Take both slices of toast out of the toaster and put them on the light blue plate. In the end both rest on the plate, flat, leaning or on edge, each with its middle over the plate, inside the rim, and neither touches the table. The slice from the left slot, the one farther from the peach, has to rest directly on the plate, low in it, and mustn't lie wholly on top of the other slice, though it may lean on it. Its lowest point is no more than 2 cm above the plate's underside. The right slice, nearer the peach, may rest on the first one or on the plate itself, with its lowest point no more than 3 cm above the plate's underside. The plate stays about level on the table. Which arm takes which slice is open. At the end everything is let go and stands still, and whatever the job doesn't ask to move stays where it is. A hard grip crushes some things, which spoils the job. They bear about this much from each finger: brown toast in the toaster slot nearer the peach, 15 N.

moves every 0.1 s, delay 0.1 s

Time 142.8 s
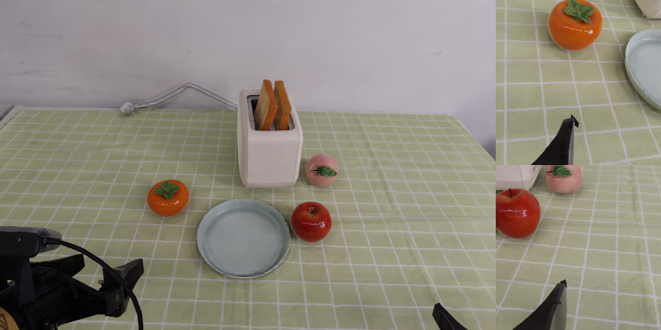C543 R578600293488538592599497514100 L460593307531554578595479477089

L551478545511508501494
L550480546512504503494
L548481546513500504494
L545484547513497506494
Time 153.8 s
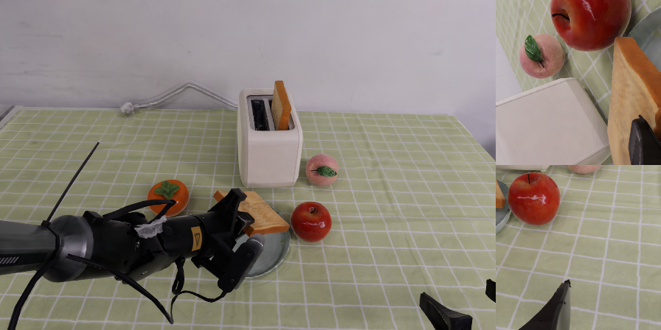C543 R568597301476552582597504526092 L504612329558555560455583468022

R461472548504492504494 L500511497500500499512
R461473549506494504494 L500508496500500499505
R461475550508496503494 L497512494499500499517
R461476551509499503494 L495517492499500499515
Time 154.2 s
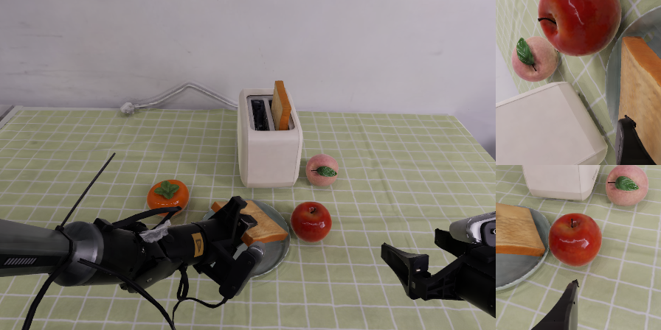C543 R557590315468548581594506533085 L504614328558554561455584468037

R461478551510501503494 L492519489499500499508
R463479552511504501494 L489518489
R464481552512506500494 L486512487
R465483553512507499494 L483507486
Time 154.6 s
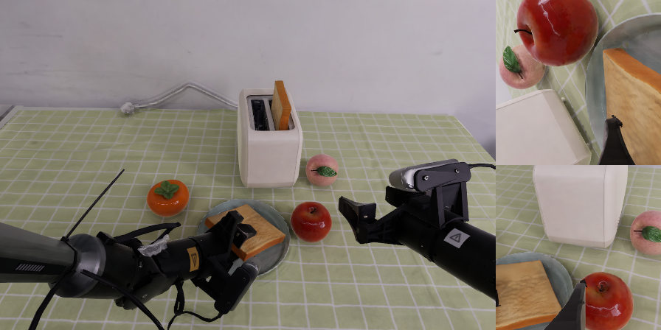C543 R544586331468541586594505532076 L502619324559555559455583469044

R465484553513509500494 L480498483
R465485553513510500494 L479488482
R468487550513511499494 L478476480
R471489547513512499494 L477471478
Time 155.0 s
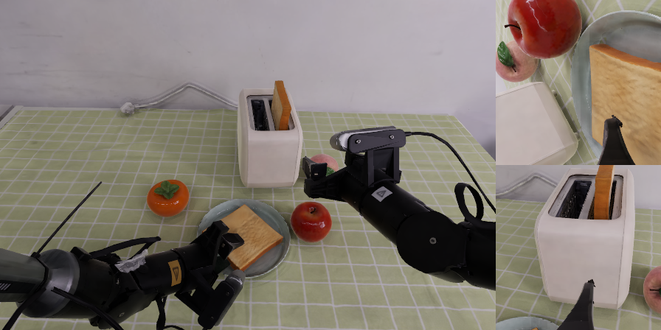C543 R531582351479528594598500522066 L496614318560552561456585470044

R476491539512511500494 L466467483503494498500
R481493532510510500494 L456465490507490496500
R487494522507507500494 L448468502508485496500
R491495515505505500494 L446473511507482496500
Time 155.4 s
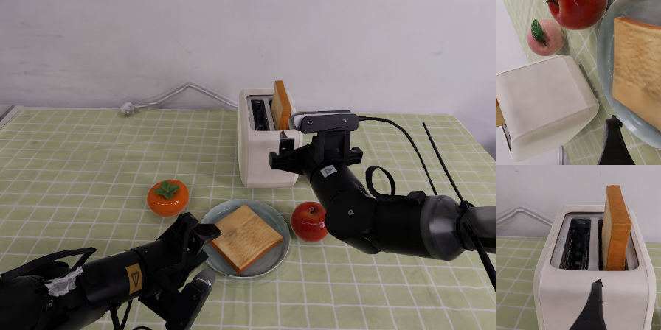C543 R525581361488519597599499512057 L483600317554543572464589474044

R495496508503503500494 L457483511505485497500
R497496504502502500494 L467492508502488499500
R498497502502501499494 L481499503500493499500
R498497501502501499494 L489502500499496500500
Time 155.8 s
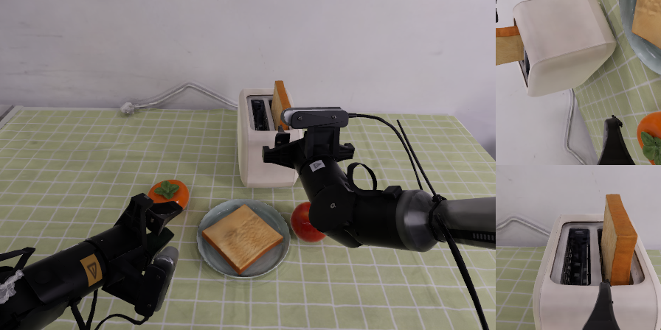C543 R524580362490518598599499510050 L474596321547539579468591475044

R498497501502500499494 L494504498
R498497501501500500494 L495504498
R498497501501500500494 L496505498
R498497501501500500494 L496505498
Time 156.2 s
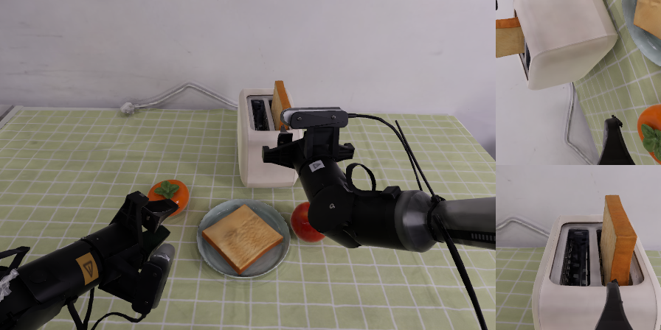C543 R524580362490517598599499510041 L473596321546539580468591474044

R498497501501500500495 L496504498
R498497501 L496504497
R498497501 L496505497
R498497501 L496505498
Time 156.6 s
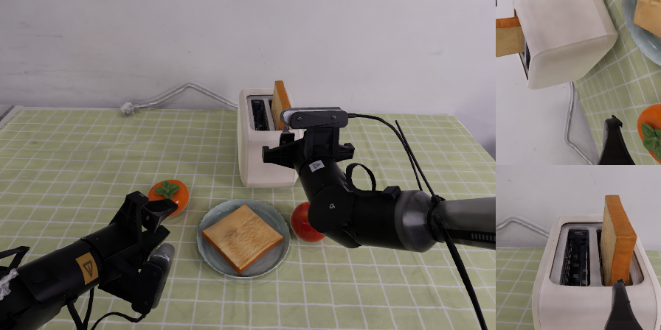C543 R524580362490517598599499510037 L473596321546539580468591474044

R498498501 L497505498
R498499501 L496505498
L496505498
L496505498
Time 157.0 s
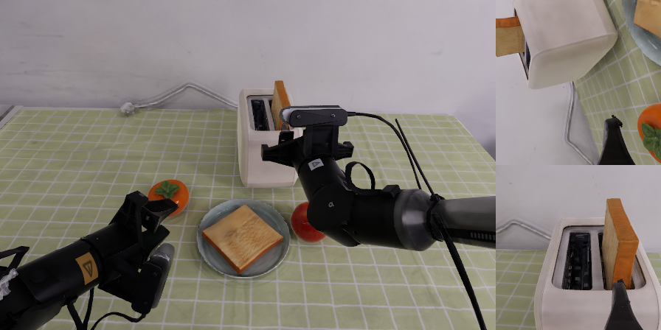C543 R524580362490517598599499510037 L473596321546539580468591474044

L497505497
L497505497
L497504498
L497503498
L498503498
R499504503 L498503498
R498508506500501500500 L498503498
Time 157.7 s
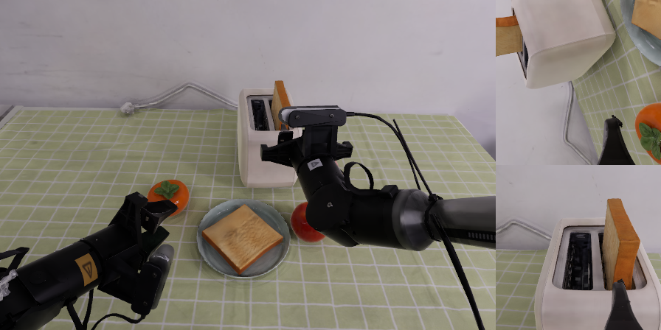C543 R524580363490517598599498510037 L473596321546539580468591474044

R496511513500502501500 L497503499
R496512519500503501500 L497503499
R497509523501503502500 L498502499
R500506524500504502500 L498502498
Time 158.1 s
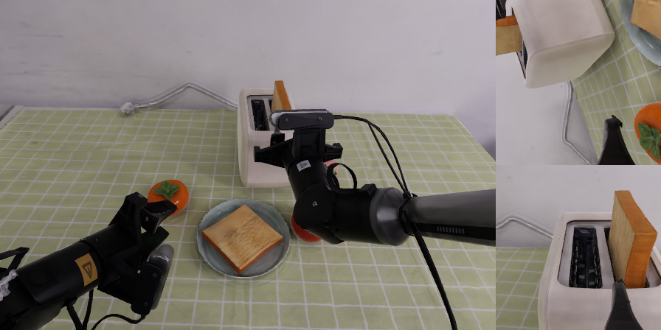C543 R520584367492517598600498509037 L473596321546539580468591474044

R503503524500503502500 L498502499
R504501523 L498502499
R503502522 L498502499
R501504521 L498502499
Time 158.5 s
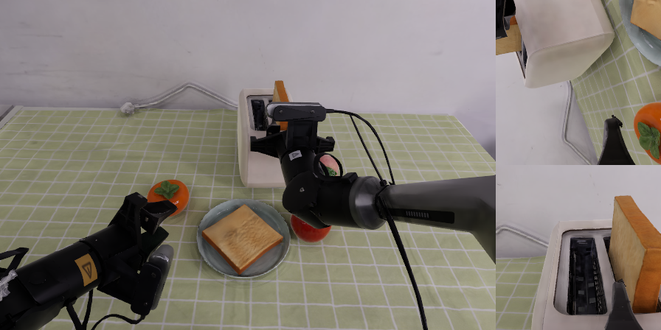C543 R521584375495515599600500505037 L473596320546539580468591473044

R500504522499499499495 L498502499
R500504522499499499495 L499502499
R500504519499499499494 L499502499
R500503516499499499494 L500502499
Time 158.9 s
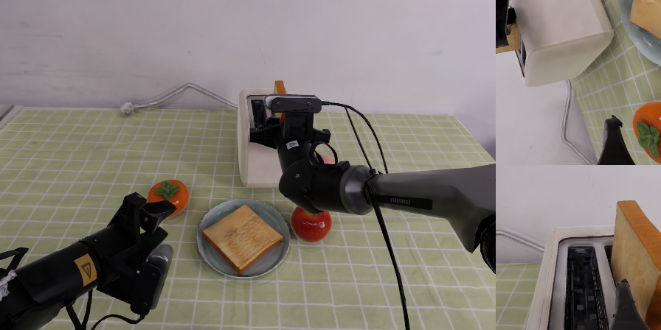C543 R520585381495515599600500505030 L473597320545540580468591473044

R501503510499499499494 L500501499
R501502506499499500494
R502502503499499500494
R501501503499499500494
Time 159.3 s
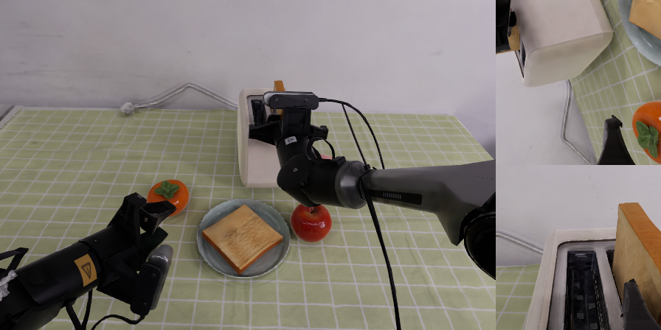C543 R520585383495515599600500505021 L473597320545540580468591473044

R501501503499499500494
R501501503499499500494
R502502502498499500494
R502502502
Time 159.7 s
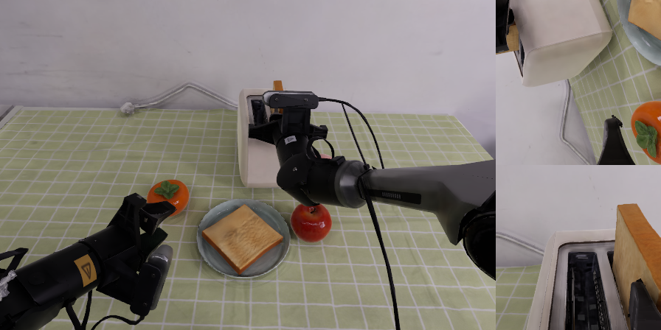C543 R520585384495515599600500505015 L472597320545540580468591473044

R502502502
R502502502
R502502502499499500507
R502502502
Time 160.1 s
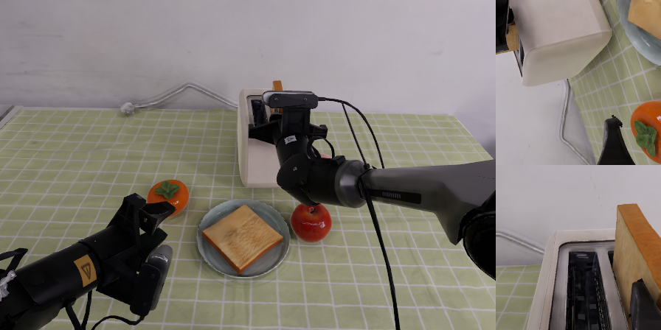C543 R520585384495515599600500505015 L472597320545540580468591472044

R502502501
R502502501
R502502501
R502502501
R502501501
R502502501
R502502501
hold
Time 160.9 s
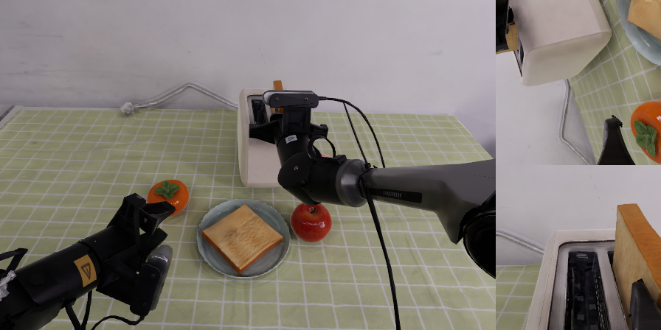C543 R520585384495516599600500506015 L472597320545540580468591472044

hold
hold
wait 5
R500496499
R500490499
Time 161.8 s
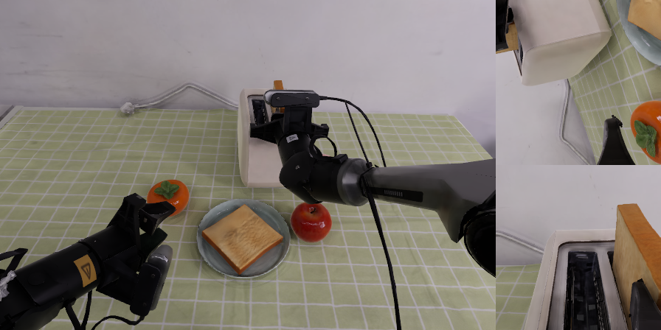C543 R521585384494516599600500506015 L472597320545540580468591472044

R500476499
R500463499
R500450500
R500442501
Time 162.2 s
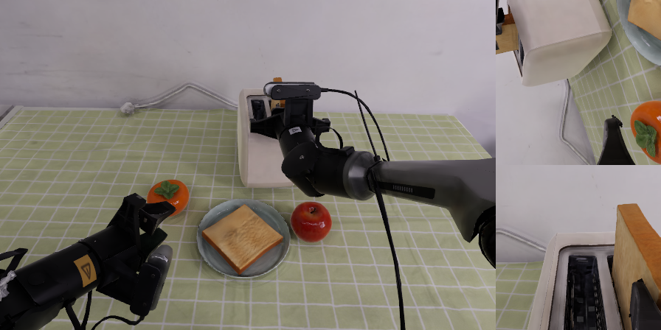C543 R520579384494519598600499507015 L472597320545540580468591472044

R500443497503500502500
R499447493504499502500
R493458474504494496500
R487466457505489490500
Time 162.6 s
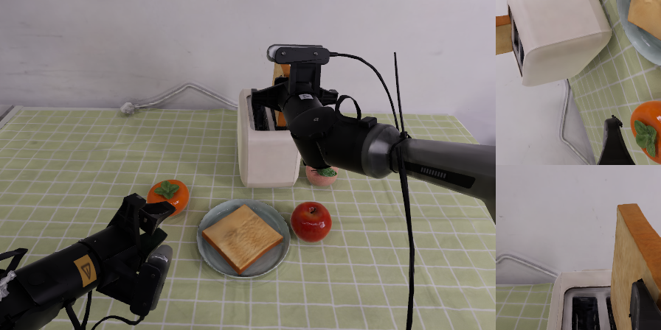C543 R521564382492516598600499508015 L472597320545540580468591472044

R482479442506482478500
R476489435508476469500
R476497434511472463500
R477501435513471461500
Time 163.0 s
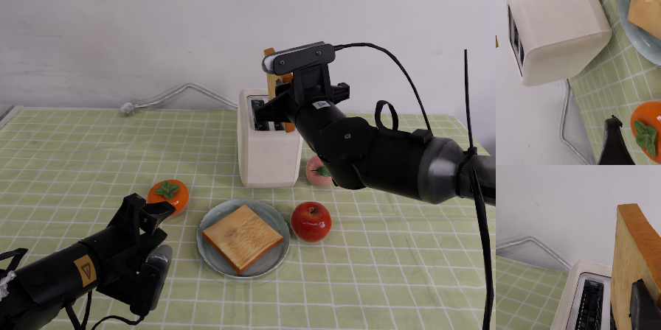C543 R516561363474516595591470530015 L472597320545540580468591472044

R478506438515470461500
R479509440517470461500
R481515443518471461500
R482519445518471461500
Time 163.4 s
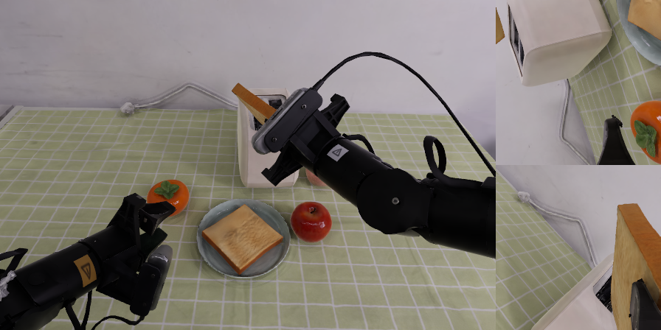C543 R510567343450520584554431548015 L472597320545540580468591472044

R483528450518471461500
R485534454517471461500
R487544465515473461500
R489550475514474461500
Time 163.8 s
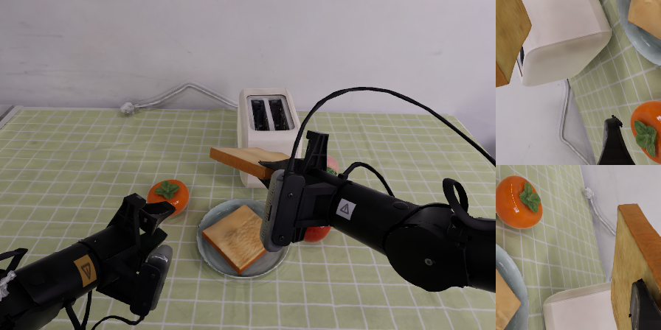C543 R507580328437535570501411545015 L472597320545540580468591472044

R491549489511478466500
R493550499507483471500
R495541506505488479500
R495529511504492485500
